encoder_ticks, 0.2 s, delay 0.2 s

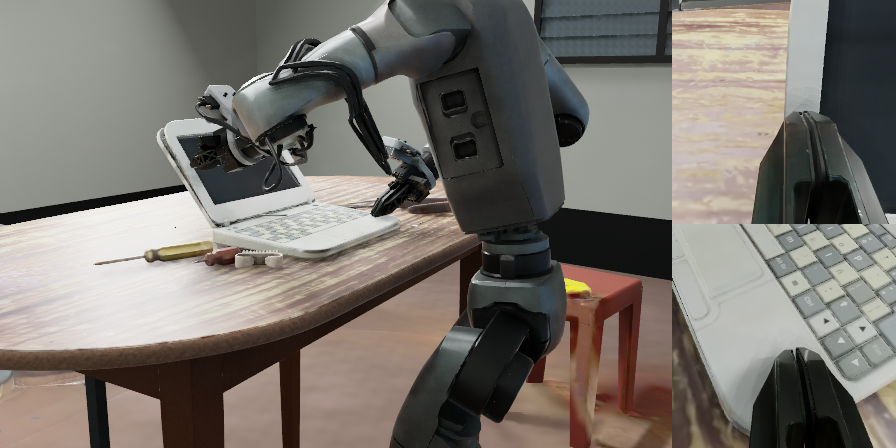R joints 12 -35 0 -21 7 8 52, 184 -129 25, 44 70 -56, 85 -52 1, 0. L joints -61 54 -69 -16 -79 -2 59, 377 88 118, 93 -6 -35, -6 -100 0, 0. Camera -323 907 253, 48 -85 -21, -87 -49 0
2189,1652,2047,1804,2125,2142,2642,0,1352,2659,1261,1867,1148,2022,2720,0

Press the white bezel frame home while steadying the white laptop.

2191,1651,2054,1800,2121,2164,2638,0,1350,2634,1260,1922,1148,2018,2692,0
